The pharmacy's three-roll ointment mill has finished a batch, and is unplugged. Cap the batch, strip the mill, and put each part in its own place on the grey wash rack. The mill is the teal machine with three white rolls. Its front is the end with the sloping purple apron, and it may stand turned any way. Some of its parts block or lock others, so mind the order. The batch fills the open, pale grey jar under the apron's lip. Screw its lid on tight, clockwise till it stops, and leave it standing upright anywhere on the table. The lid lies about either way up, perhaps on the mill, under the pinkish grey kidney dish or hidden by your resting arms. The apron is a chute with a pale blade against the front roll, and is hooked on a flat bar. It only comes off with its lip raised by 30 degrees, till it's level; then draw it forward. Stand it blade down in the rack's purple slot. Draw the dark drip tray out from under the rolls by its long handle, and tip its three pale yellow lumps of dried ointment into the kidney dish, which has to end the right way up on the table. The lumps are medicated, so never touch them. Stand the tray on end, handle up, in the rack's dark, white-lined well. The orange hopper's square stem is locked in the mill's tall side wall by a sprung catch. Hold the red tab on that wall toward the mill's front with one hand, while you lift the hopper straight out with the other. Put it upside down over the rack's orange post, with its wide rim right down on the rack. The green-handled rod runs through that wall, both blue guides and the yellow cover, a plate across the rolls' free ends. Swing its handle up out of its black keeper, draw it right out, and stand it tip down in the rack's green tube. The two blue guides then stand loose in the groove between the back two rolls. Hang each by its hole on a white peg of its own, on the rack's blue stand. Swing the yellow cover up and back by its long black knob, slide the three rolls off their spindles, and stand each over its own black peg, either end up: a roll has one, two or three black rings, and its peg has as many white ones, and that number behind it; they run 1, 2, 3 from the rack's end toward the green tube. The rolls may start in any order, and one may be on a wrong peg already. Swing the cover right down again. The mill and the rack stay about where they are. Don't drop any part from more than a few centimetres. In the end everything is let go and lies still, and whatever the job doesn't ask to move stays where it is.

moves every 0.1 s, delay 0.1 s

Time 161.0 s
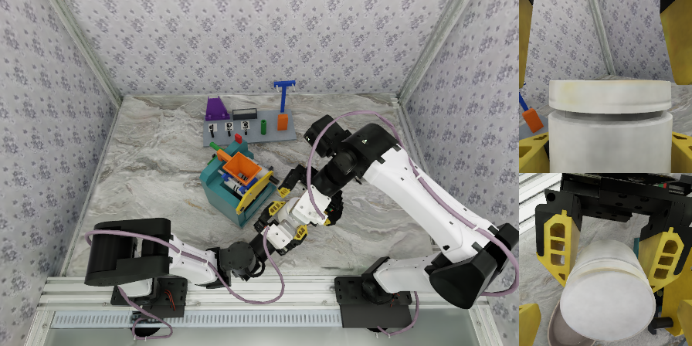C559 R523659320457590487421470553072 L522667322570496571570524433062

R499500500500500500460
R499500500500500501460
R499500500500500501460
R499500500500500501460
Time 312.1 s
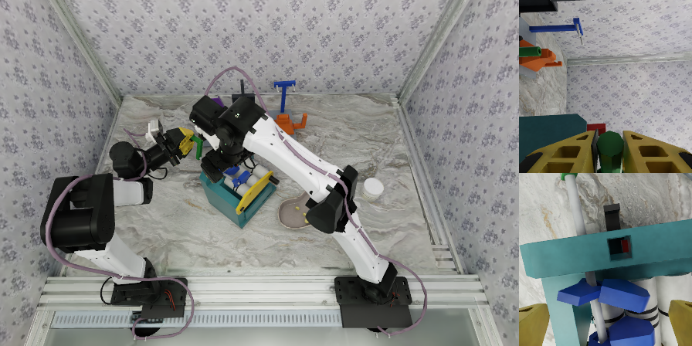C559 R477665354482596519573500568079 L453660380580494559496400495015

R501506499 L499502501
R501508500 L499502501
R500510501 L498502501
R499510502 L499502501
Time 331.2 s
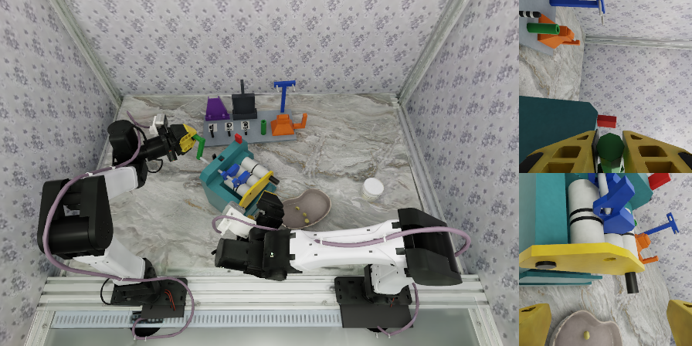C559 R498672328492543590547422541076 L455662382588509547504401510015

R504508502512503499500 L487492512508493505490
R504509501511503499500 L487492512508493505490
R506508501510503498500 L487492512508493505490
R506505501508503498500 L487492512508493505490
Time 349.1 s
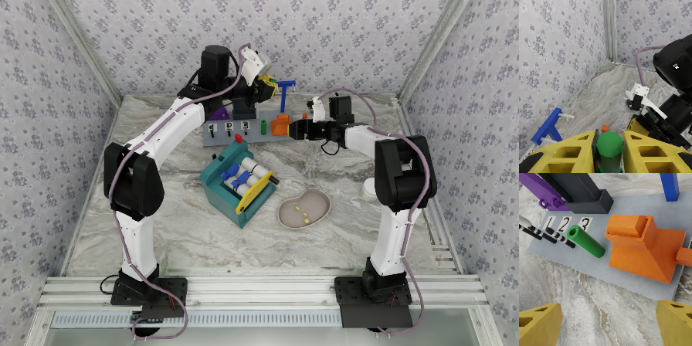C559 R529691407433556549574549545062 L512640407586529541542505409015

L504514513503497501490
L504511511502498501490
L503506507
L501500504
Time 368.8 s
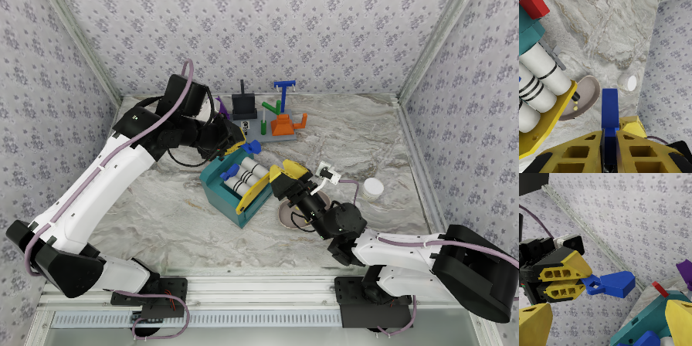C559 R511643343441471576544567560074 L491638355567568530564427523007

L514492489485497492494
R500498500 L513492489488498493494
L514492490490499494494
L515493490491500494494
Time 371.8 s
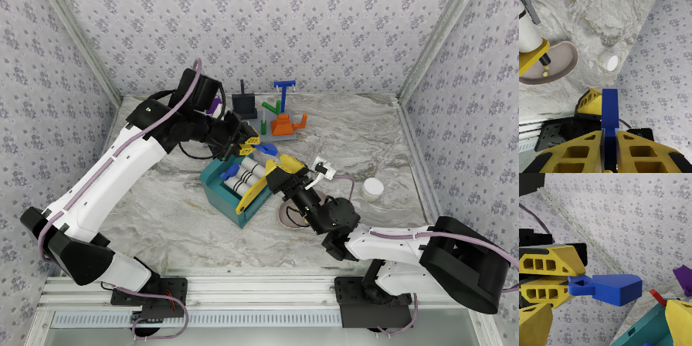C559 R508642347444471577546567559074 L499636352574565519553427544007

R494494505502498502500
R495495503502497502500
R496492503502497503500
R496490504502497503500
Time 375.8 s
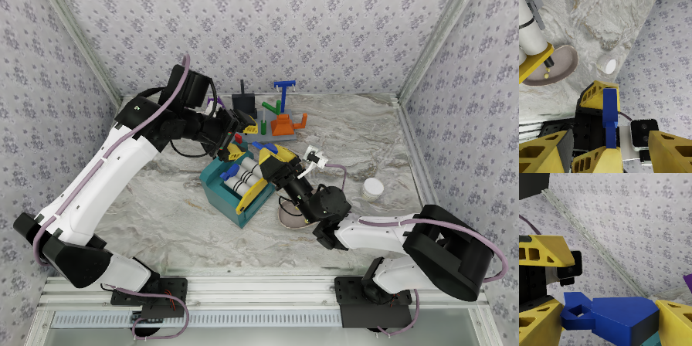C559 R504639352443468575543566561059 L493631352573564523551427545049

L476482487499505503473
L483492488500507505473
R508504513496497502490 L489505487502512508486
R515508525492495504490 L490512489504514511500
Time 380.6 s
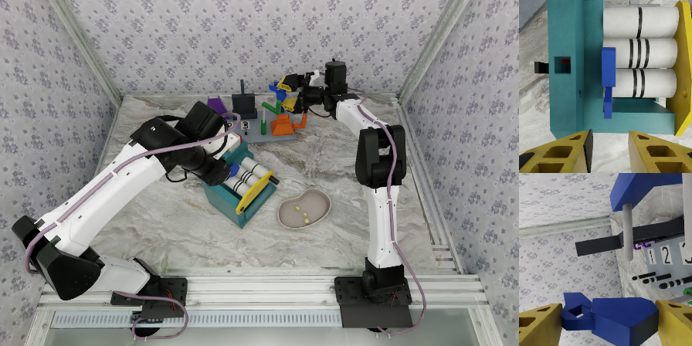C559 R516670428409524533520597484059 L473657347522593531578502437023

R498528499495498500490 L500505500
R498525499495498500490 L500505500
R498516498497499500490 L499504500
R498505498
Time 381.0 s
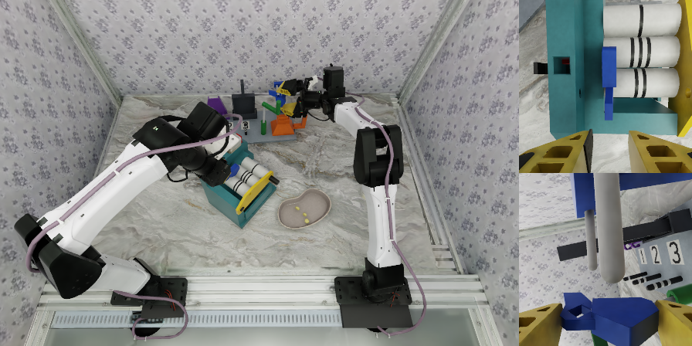C559 R516678428409526532520596479059 L473659347521593530577503437023

R498497498
R499497498
R499497498
R499498498
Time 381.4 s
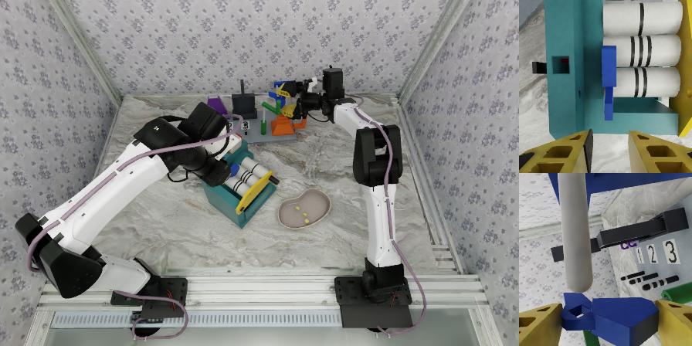C559 R516678428409526531520596479059 L473659347521593530577503437023

R499498499
R499497499
R499495500
R499495500
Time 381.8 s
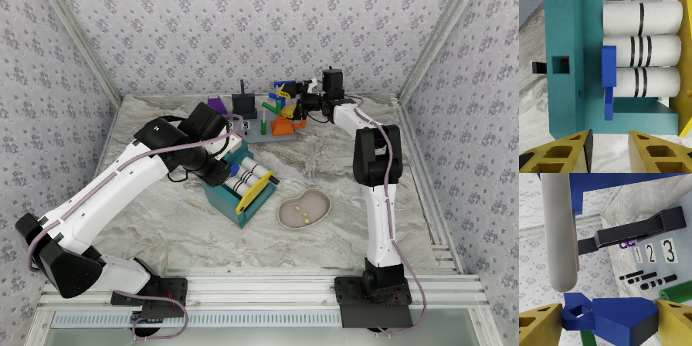C559 R516679428409526531520596478059 L473659347521593530577503437023

R499495500
R500495503
R501496506
R501496506
R501496509
R502500511
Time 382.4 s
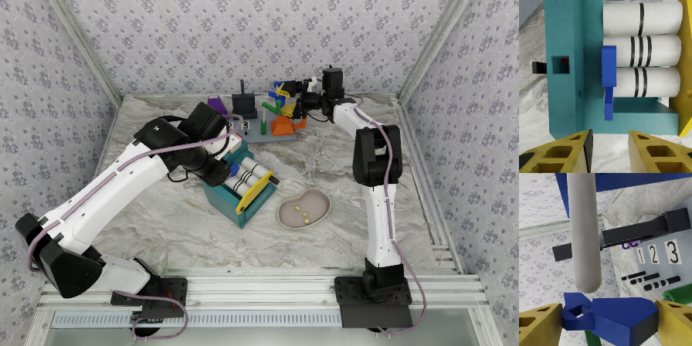C559 R515676429409525532520596481059 L473659347521593530577503437023

R502504510
R502512510497500500490
R503519509495501500490
R503519508495501500490
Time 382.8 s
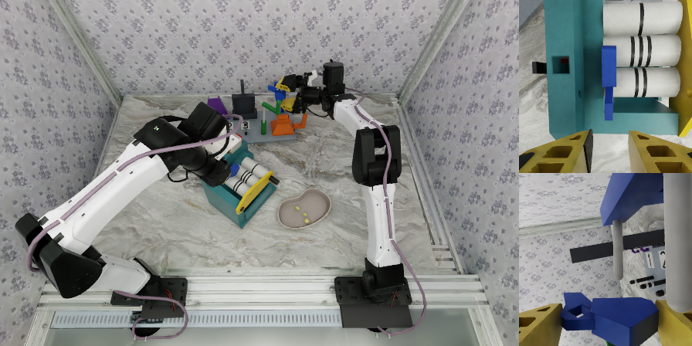C559 R515674431408523532519597485059 L473659347521593530577503437023

R503516506495501500490
R503512506496501500490
R503510506497501500490
R503510506497501500490
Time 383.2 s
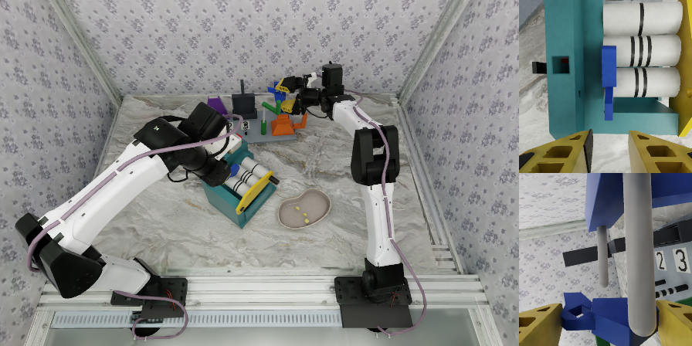C559 R515675431408524532519597483059 L473659347520593530577503437023

R503511505496501499490
R503511504496501499490
R503508502497501499490
R503505501
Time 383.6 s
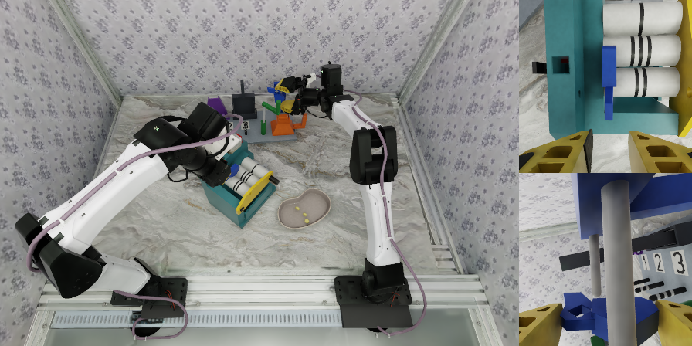C559 R515677432408525531519596481059 L473659347520593530577503437023

R502501500
hold
hold
hold
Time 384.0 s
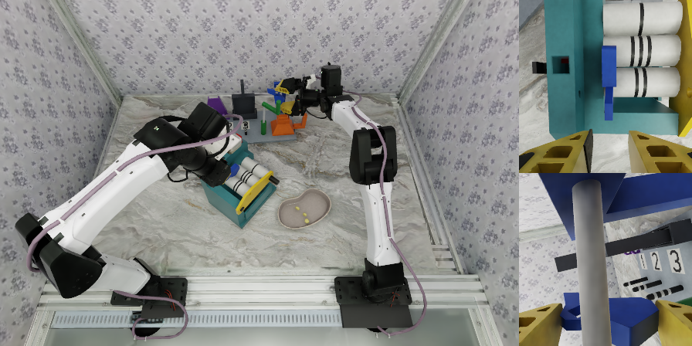C559 R515678432408525531519596480059 L473659347520593530577503437023

R502501504501502499490
R503502507501504498490
R504502507501504498490
R505503509501506497490
R505504510501506497490
R505504510501506497490
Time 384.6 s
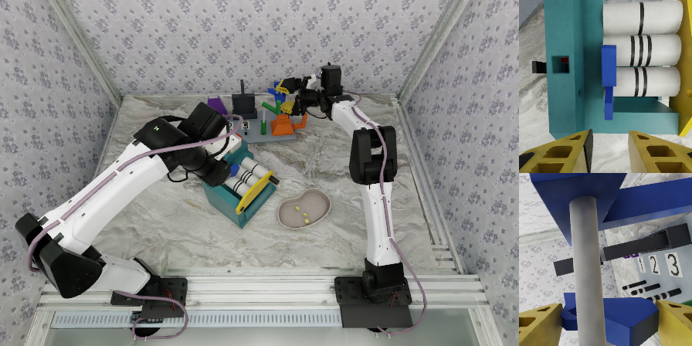C559 R515679433410527534520596479059 L473659347520593530577503437023

R505504510501507496490
R506504511501507496490
R505504510501506497490
R504502508502505498490
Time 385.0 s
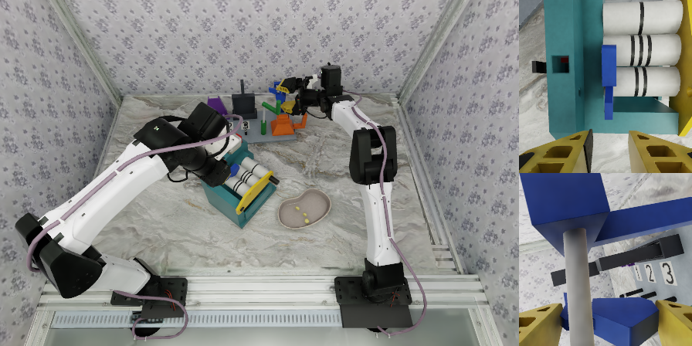C559 R516680435412529538522595478059 L473659347520593530577503437023

R503501506502503498490
R502501505501503499490
R502501504
R502501504
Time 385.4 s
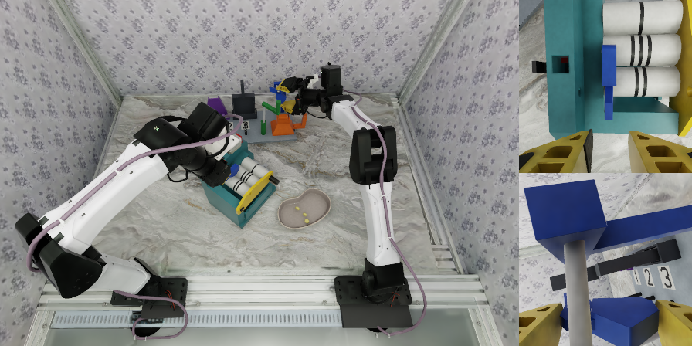C559 R517680436413530539522595478059 L473659347520593530577503437023

R502501504
R502501504
R501500503
R501500503
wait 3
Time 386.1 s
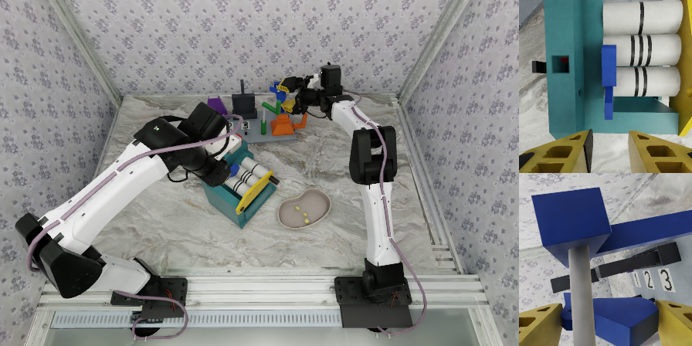C559 R517680436414530540523595478059 L473659347520593530577503437023

R500501503
R500501506500499500490
R500500508
R500500507499499501490
R500500502
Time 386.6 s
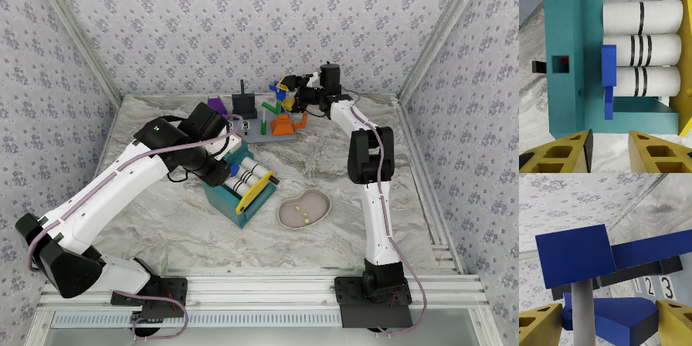C559 R516680439414529542522595480059 L473659347520593530577503437023

hold
R501499498498498501490
R501499497498498500490
R501499497498498500490
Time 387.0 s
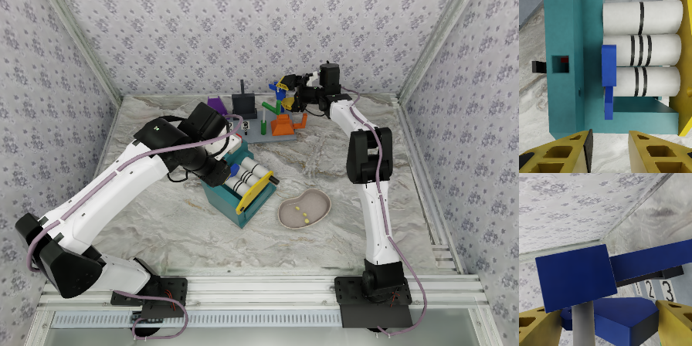C559 R516680440414529542522595480059 L473659347520593530577503437023

R501499497
R501499497
R501499497
R501499497
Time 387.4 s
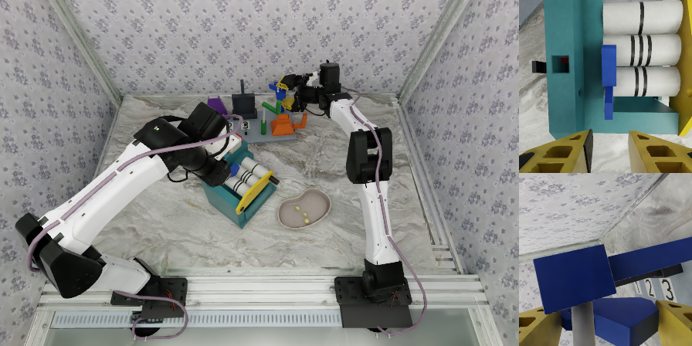C559 R516680440414530541522595478059 L473659347520593530577503437023

R501499498
hold
hold
hold
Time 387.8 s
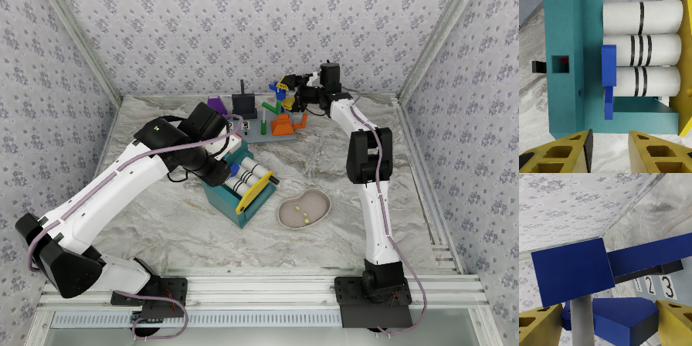C559 R516680439413529540522595478059 L473659347520593530577503437023

hold
R500500500500500500517
R500499500500500500517
R500500500500500500515
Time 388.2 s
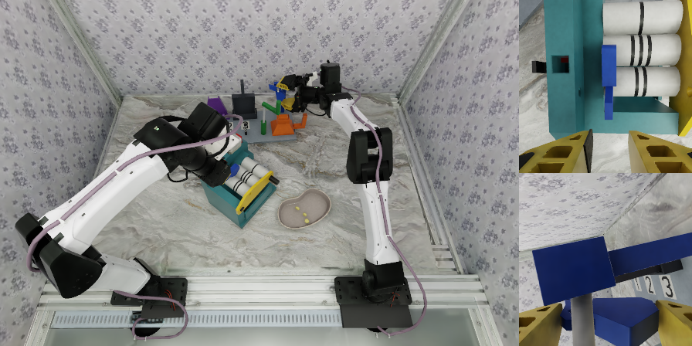C559 R517680439413529540522595478074 L473659347520593530577503437023

hold
R496499499
R496498499
R500496498 L501503501499500499500
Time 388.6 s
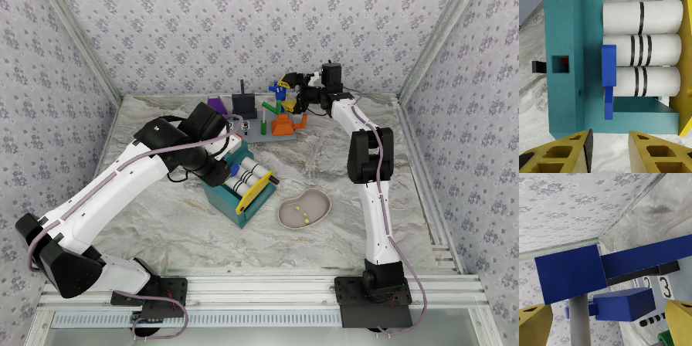C559 R518680439413529540522595478074 L473659347520593530577503437023

R503492496 L501506503
R507489495 L501510503
R510486493 L503511505499500499500
R514483492 L504510507
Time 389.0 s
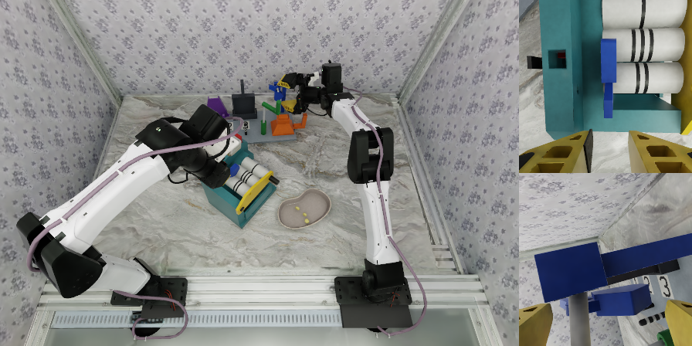C559 R518681439413529540522595478074 L473661346519594528577503436023

R515479490 L506508510501500496500
R515470489 L507508511501500496500
R514462489 L508507511501500496500
R510461490504500501500 L508505511502501496500
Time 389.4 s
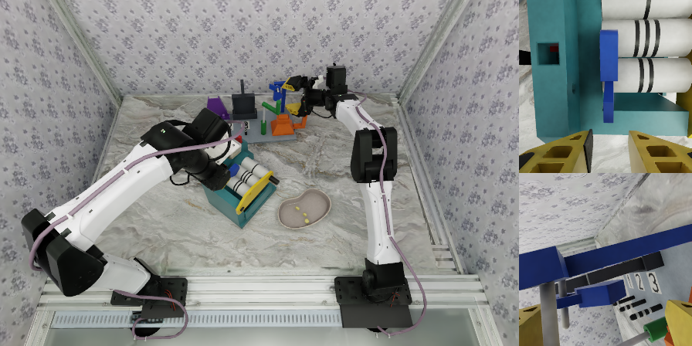C559 R523682438413531539523594475074 L473665346518595525577502437023

R509465490503500501500 L507504510502501496500
R508471490 L506503510503501496500
R508474490 L506503510503501496500
R508475490 L506503509502501496500
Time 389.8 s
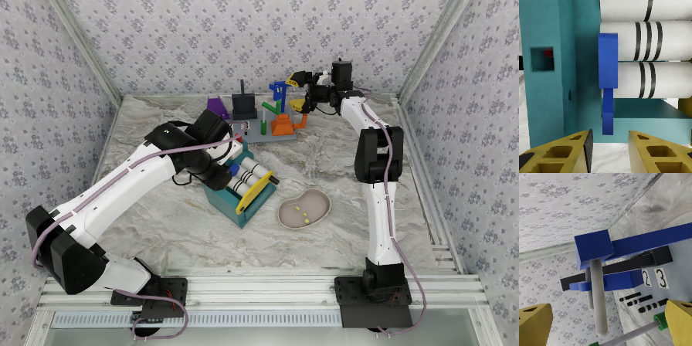C559 R525677437413530540522595477074 L473667347519595525577501437023

R506475491 L506504510502500496500
R504475492 L507505510502500496500
R502476492 L506505510502501497500
R502477492 L506502509502501497500
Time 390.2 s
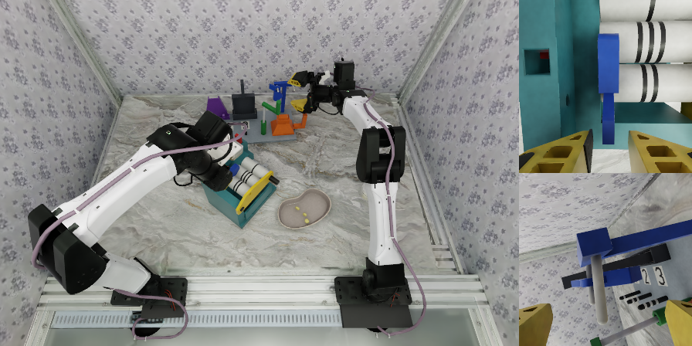C559 R526677437413530540522595476074 L473669347519595524577501437023

R502477492 L506500509503501496500
R502477494503499500500 L505499508503500496500
R502482497503500500500 L505498508503500497500
R501492499 L504497507503500497500
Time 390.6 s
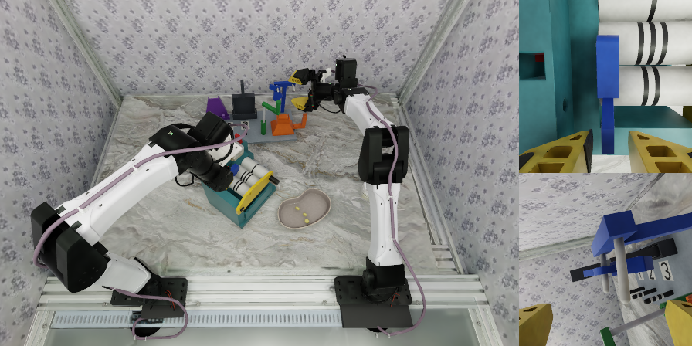C559 R526671435413529540522595478074 L474670347519595524577500437023

L504496508503500497500
R500507501 L504497507502500497500
R500507501 L503498505
R500507501 L503498502
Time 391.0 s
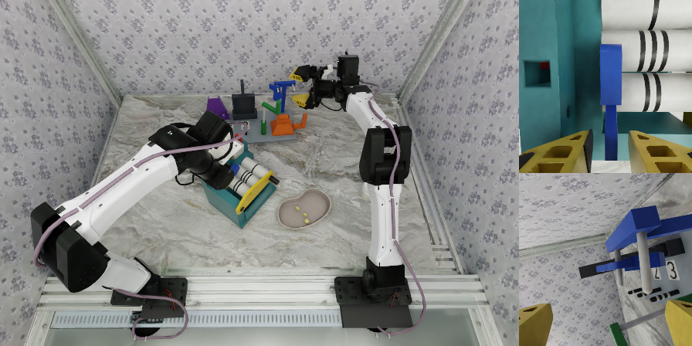C559 R526669435413529540522595479074 L474669349521594526578500437023

R500506501 L502499501
R500506501
R500505501
R500505501
R500505501
R500505501
R500505501
R500505501 L500499500500500500478
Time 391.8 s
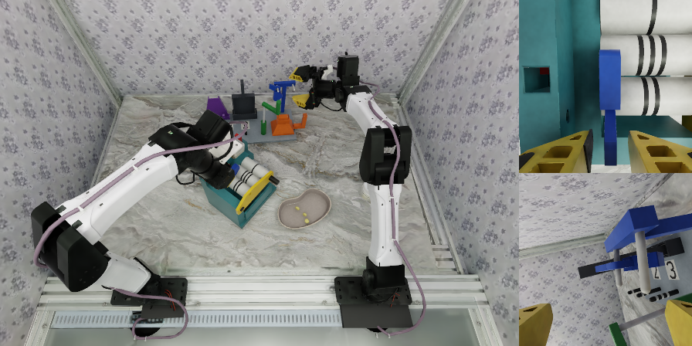C559 R526670435413529540522595479074 L475669349522594526577499437023

R500505501 L500499500500500500478
R500505501 L500499500500500500493
R500504501 L500499500500500500495
R500504501 L500499500500500500495
R500504501 L500499500500500500495
R500504501
R500504501
R500504501
R500504501
R500504501
R500503500
R500503500
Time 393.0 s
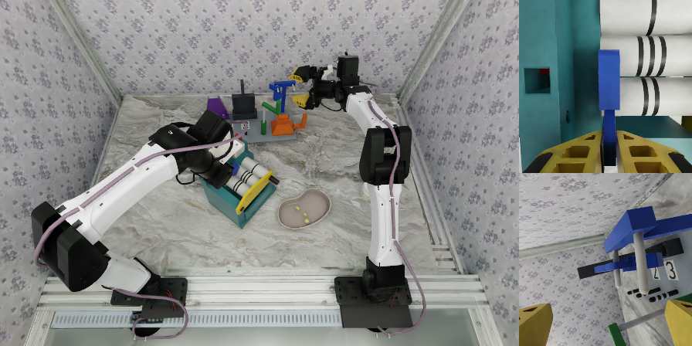C559 R527670435413529540522595479074 L475669349522594526577499437006

hold
hold
hold
R501493490505499500500 L499486499
R502486480509499500500 L500472499
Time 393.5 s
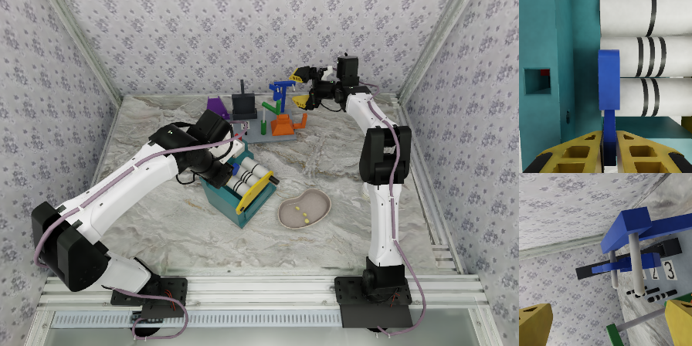C559 R527671434413530540522595478074 L475669350522594526577499437007

R500468465517498500500 L499461498
R498432458530498501500 L497460495
R497423471530499501500 L494479491497501503494
R496429489528499501500 L492496489495501504494
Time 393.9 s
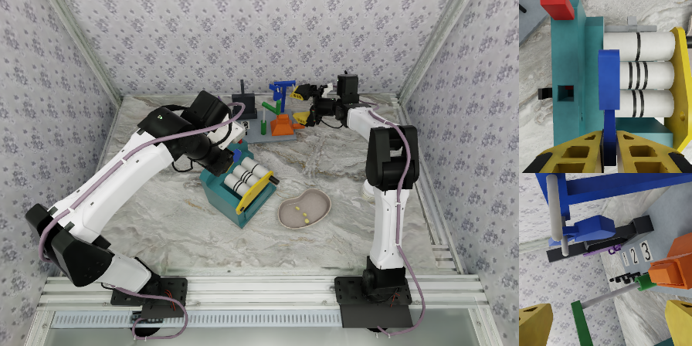C559 R527678423413531540523595477074 L477655352525592530577500437007

R497435489528500501500 L492505487493499503494
R497445475526501501500 L495501487492497500494
R497443466527501502500 L497497489493496498494
R494431464532502503500 L499494489491493495494
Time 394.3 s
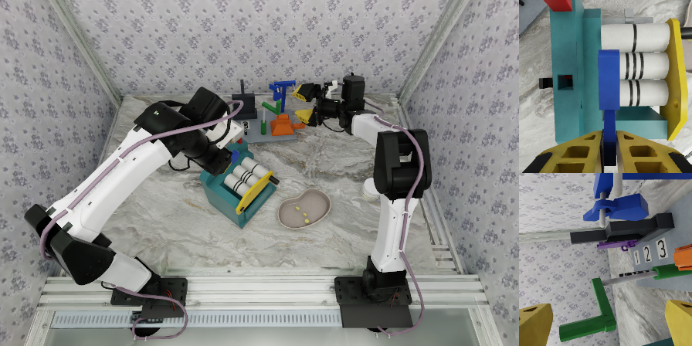C559 R528671417414525545522597490074 L476653350524593527577498436007

R492432477529501503500 L499497491492494496494
R491433473529501503500 L500497490490492494494
R492438473528502503500 L501498489490492493494
R493443462527504504500 L503496490488490491494
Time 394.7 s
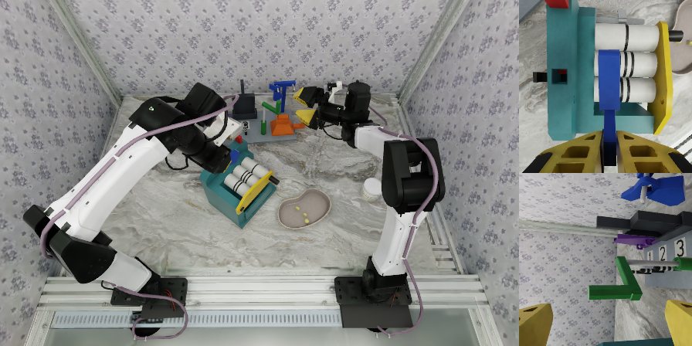C559 R527663409415516549522597507074 L476651348528593523579491440007

R491440458529504505500 L504494492487489490494
R491438459530505506500 L505493493486489489494
R491438458531505506500 L506495495485489489494
R492440457531506506500 L506496495485489489494
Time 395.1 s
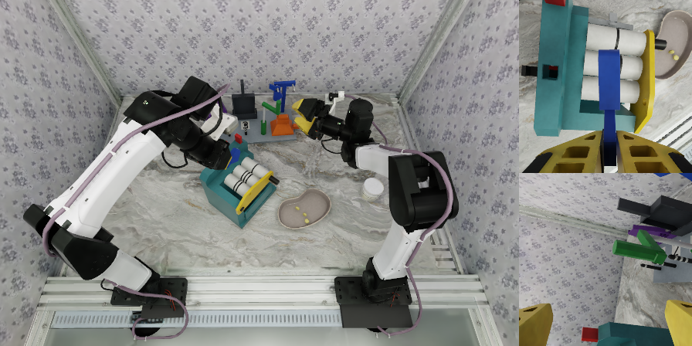C559 R525659396416507553521596521074 L477649348535592517583478449007

R493443456530507507500 L507496496485489489494
R491445455530507507500 L506496497485489488494
R491447454531507507500 L506495498485489488494
R491448453531507506500 L507495499485490488494
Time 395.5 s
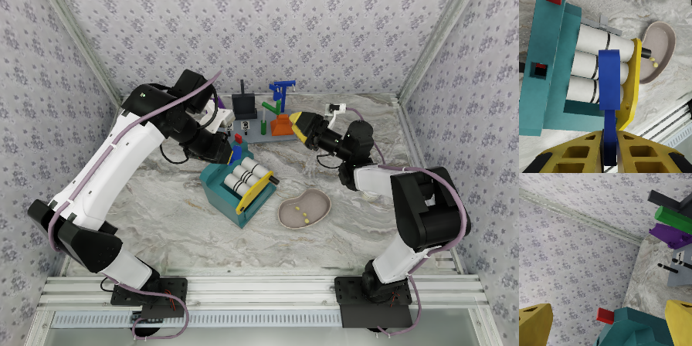C559 R521654382418494557520591537074 L479647349544589510585462462007

R495451465527507505500 L506496497488493491494
R493452466528507505500 L506496498488493490494
R490455464529507504500 L506496499486492489494
R487460459528507503500 L505495501486491488494
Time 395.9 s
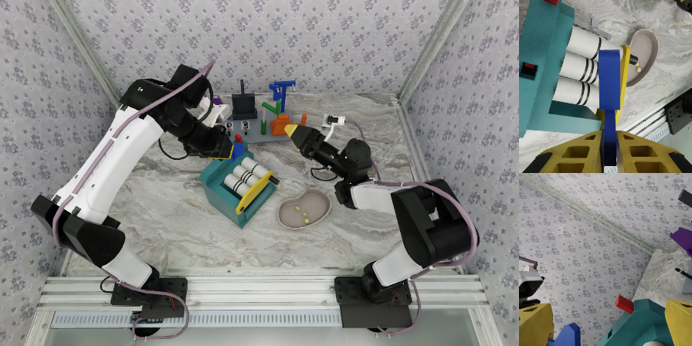C559 R517650373420485558520585549074 L480646351551586506583453471007

R483458462528506503500 L506494503484489486494
R482454469528507504500 L507493504482488484494
R484455484524507504500 L507491506481487481494
R487458497518506505500 L507490509481487480494
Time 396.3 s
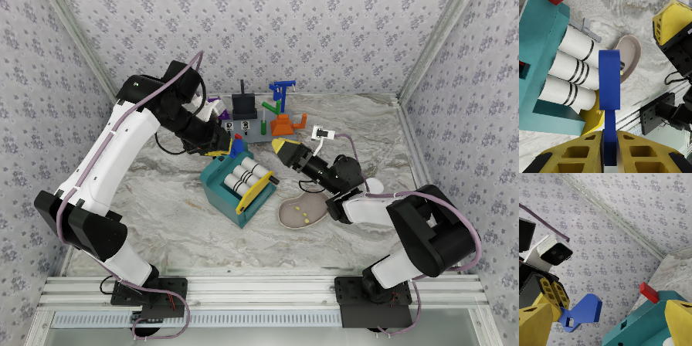C559 R507647362420476555522574563074 L481644353561579501579439490007

R496463503514506505500 L507489509481487479494
R498466504511505505500 L507489509481487479494
R500471499510503504500 L507490509481488478494
R500472497509502504500 L506492508480488478494
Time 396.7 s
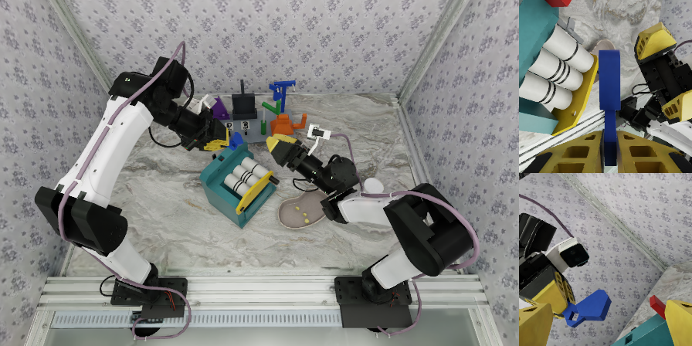C559 R507645364423474558525571566074 L480640357574567500567426511007

R499472497509501504500 L506493507479489478494
R499472497509501504500 L507491507479490478494
R500475496508501504500 L509487507479491478494
R501481496506500503500 L511485507478492478494
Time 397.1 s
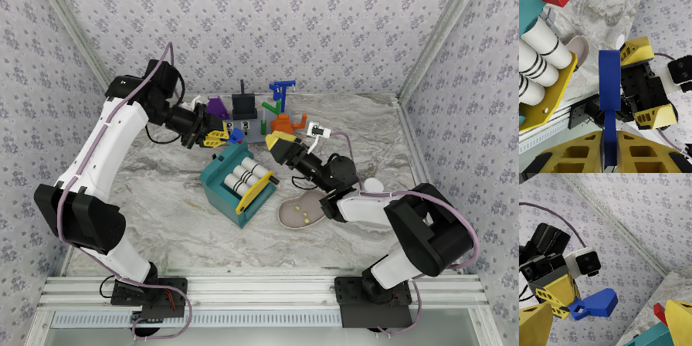C559 R506641364423470557524569568074 L481639360585553498550420532007

R502487496504500502500 L518483507477494479494
R502489497503500502500 L522484506478496480494
R502491497 L520488505481498484494
R501495498 L519491504484500487494
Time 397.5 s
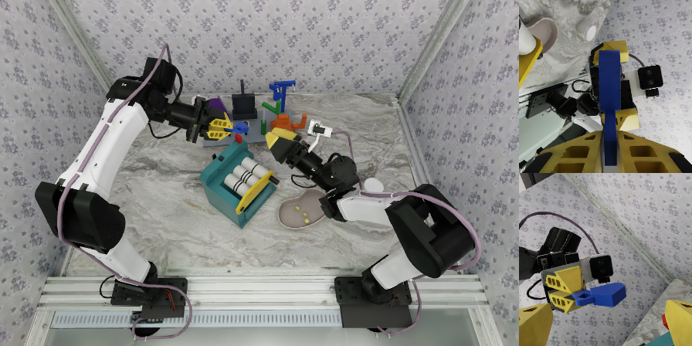C559 R506639363424468556523567570074 L484634363592539498535420548007

L520493502487501489494
L520494501489502491494
L518496500490503492494
L515497500492503493494
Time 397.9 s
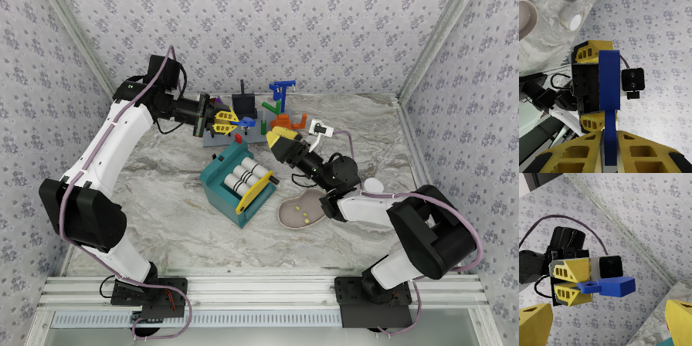C559 R506638363424466556523566571074 L488631365595531496527423557007

L514498500492503494494
L515497499493503494494
L515497499493503494494
L512499498495503495494
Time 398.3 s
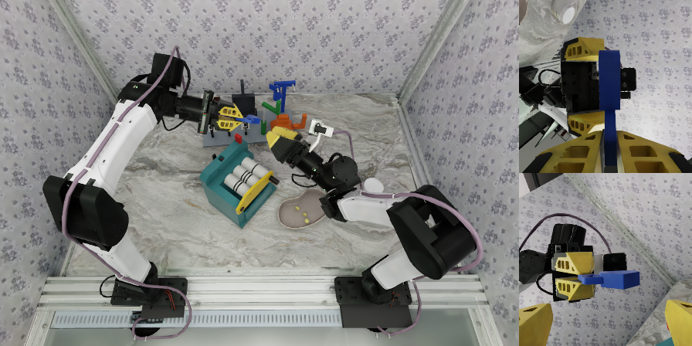C559 R506638363424466556523566571074 L490630367596528496525425561007

L509501497496503496494
L507504496496503497494
L507505495496504498494
L507506494497504498494
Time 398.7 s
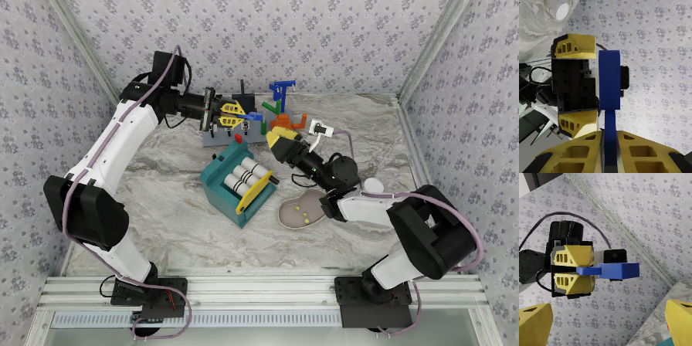C559 R506638363424466556523566571074 L491628367597526496523425562007

L506506494497504498494
L505504494498503498494
L503502496
L501501499
